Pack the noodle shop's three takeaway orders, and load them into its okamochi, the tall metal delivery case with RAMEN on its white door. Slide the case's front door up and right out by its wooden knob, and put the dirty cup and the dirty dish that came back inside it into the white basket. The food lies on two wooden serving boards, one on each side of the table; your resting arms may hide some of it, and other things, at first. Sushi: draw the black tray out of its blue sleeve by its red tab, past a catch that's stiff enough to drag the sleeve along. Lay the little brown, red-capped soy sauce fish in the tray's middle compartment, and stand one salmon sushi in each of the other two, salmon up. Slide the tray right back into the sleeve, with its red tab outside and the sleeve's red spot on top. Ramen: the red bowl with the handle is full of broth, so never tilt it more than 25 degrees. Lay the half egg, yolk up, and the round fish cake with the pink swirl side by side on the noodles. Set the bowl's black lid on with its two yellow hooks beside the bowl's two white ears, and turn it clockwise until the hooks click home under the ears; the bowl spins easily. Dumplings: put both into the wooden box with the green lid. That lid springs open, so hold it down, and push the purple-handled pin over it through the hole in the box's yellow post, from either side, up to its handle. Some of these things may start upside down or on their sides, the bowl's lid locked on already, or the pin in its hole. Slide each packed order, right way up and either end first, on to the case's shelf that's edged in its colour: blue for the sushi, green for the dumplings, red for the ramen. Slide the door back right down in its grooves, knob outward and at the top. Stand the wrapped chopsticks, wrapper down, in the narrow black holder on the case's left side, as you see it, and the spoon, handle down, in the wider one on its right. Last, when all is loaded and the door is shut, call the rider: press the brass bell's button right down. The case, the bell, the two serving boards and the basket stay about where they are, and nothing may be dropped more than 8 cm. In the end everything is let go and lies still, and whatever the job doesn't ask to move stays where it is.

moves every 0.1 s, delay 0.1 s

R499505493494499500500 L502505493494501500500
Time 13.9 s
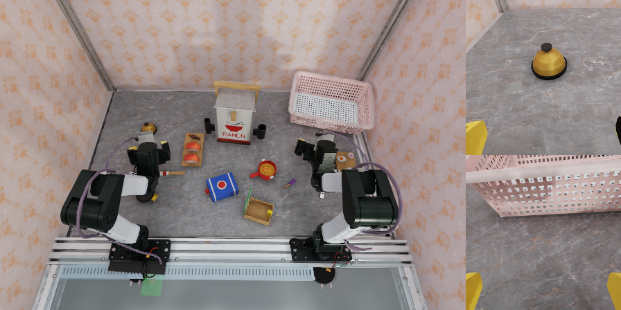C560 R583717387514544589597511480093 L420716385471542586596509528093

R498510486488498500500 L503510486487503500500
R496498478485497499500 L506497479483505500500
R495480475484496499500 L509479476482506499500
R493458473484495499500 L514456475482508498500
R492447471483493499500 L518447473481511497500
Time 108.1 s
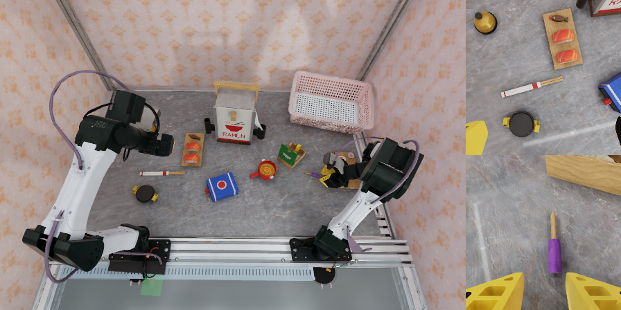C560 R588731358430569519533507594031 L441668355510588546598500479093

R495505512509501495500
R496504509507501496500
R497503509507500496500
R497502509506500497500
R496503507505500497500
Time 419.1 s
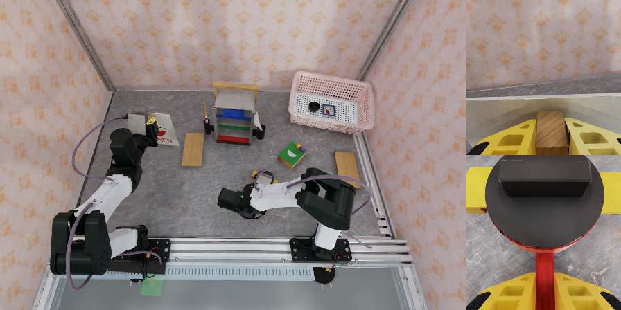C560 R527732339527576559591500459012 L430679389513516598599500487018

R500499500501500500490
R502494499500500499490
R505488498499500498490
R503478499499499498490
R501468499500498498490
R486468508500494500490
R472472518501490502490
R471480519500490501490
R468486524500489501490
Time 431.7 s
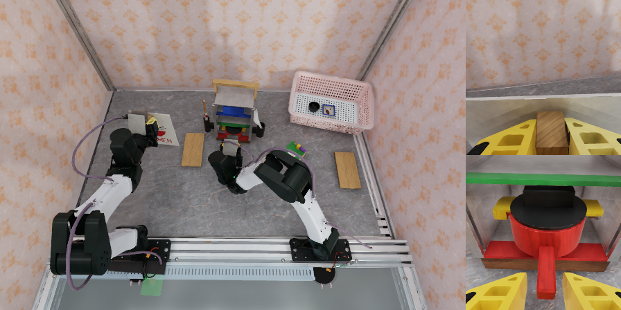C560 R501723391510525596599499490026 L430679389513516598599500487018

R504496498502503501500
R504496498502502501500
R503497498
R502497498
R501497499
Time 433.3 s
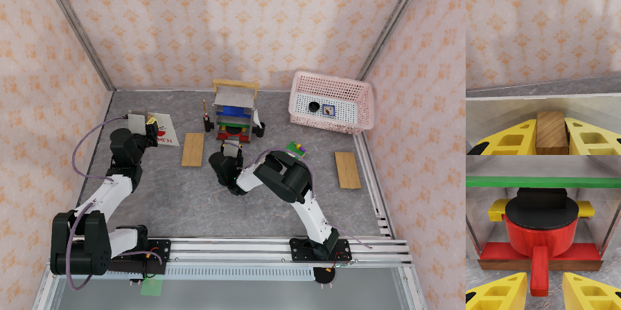C560 R502723390512524596599499488012 L430679389513516598599500487018

R500498500500500501489
R500498500500500500489
R500498500500500500489
R500498506
R500498511
R501498516
R499498521
R500497526
R499498527
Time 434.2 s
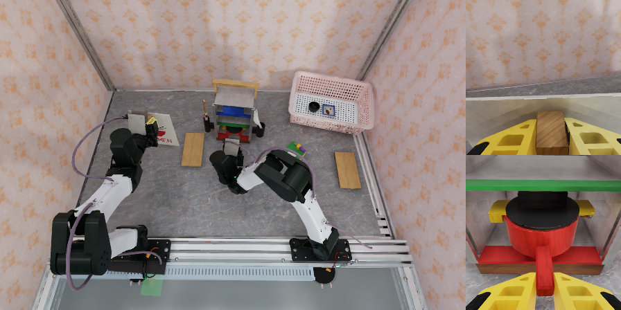C560 R503721393512523597599500488012 L430679389513516598599500487018

R499502526
R498505525
R498504525
R498504523
R498504520
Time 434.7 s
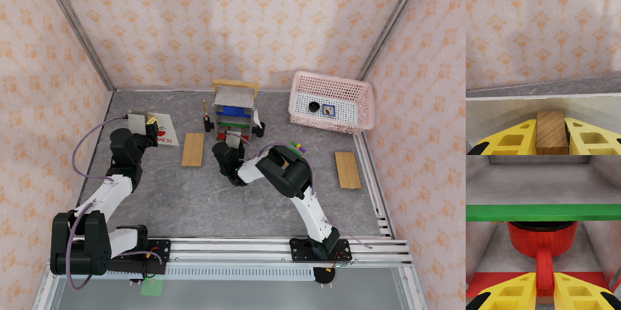C560 R504721400512523597599501487012 L430679389513516598599500487018

R497505516
R497504515
R498504516
R499504517
R500504518
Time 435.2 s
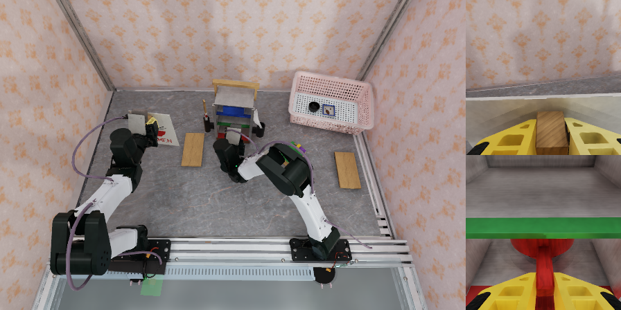C560 R504721403511523597599501488012 L430679389513516598599500487018

R499504515
R498504512
R498504510
R497504509
R499504507
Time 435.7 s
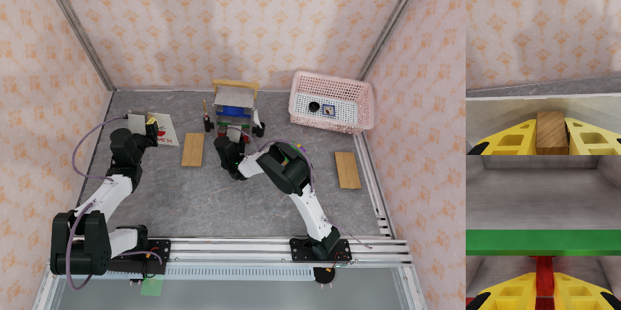C560 R504721406511523597599500488012 L430679389513516598599500487018

R500503504
R500501502
hold
hold
hold
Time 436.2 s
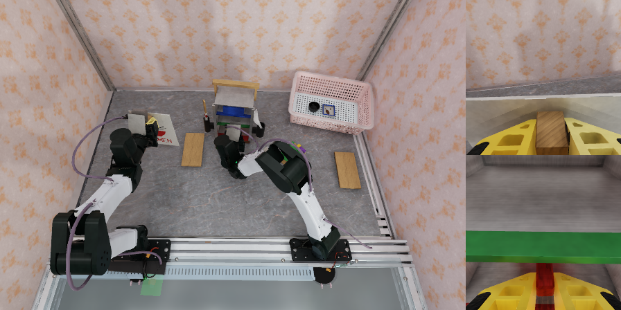C560 R504722407511524596599499489012 L430679389513516598599500487018

hold
hold
R500500500501500501517
R500500500501500501517
R500500500501501501514
hold
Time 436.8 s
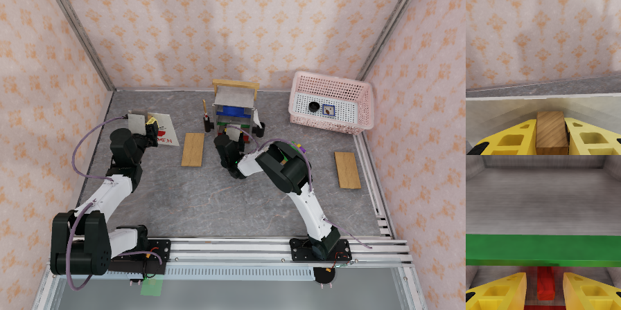C560 R503721407511523597599500489027 L430679389513516598599500487018

hold
R501503499
R501502492
R501501486501502501500
R500501475
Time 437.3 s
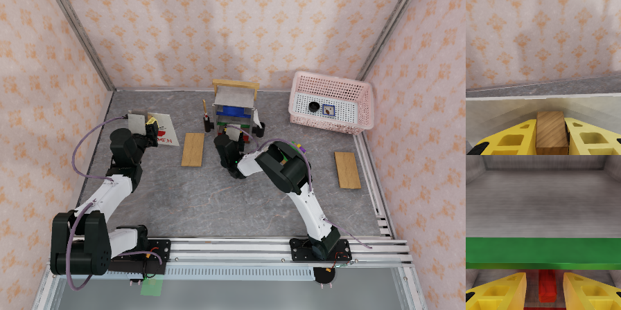C560 R503721408512522597599501488027 L430679389513516598599500487018

R500502465
R496501461499500500500
R494493464500499501500
R497485477501500503500
R501480487502501504500
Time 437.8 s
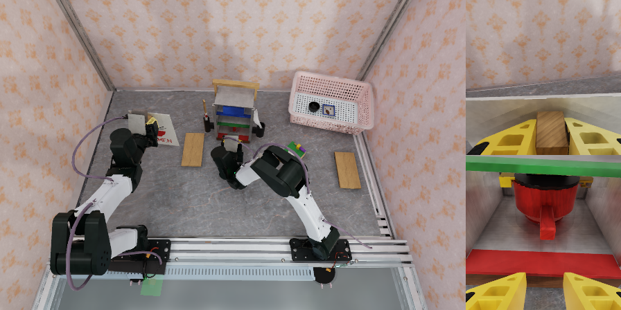C560 R502727396511525596599496490027 L430679389513516598599500487018

R503480493502502504500
R503483493502502503500
R503485493
R503486493
R501487494
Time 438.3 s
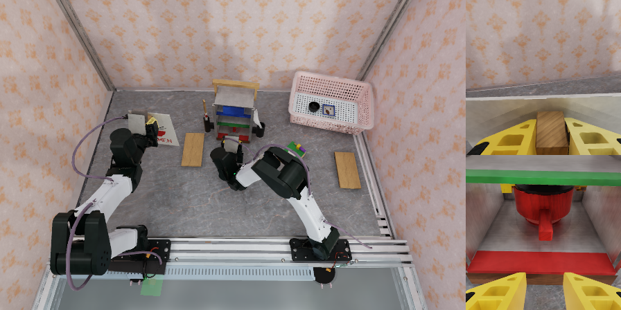C560 R502724396512524596599499488027 L430679389513516598599500487018

R499492495
R499499497
R501504498
R508508494497503498540
R514510489496506499540
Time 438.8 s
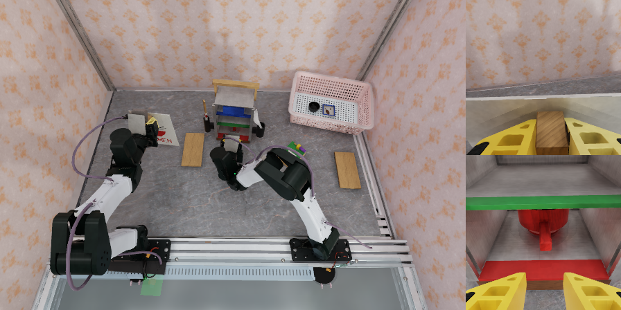C560 R502721395512522597599501487047 L430679389513516598599500487018

R522510478495509499540
R526507470495511500527
R526504469496511500516
R527504468496512500500
R530505466496512500500
